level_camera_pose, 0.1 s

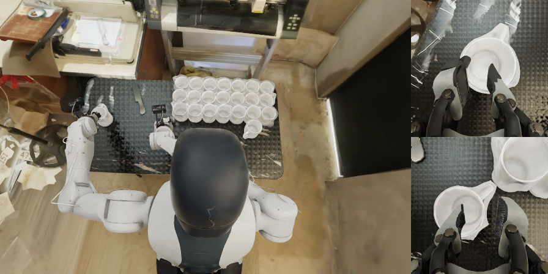R -200 1082 432, -8 73 68, 99 0 13, 39. L -609 1096 477, -25 74 63, 91 -4 41, 19. Camera 1220, 1 95 30, 100 -1 0
R450770358492573568599500513039 L348774369475574563591496541019

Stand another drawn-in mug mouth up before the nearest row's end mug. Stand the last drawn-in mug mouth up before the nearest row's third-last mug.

R450770358492573568599500512040 L346772370475573564592497539020
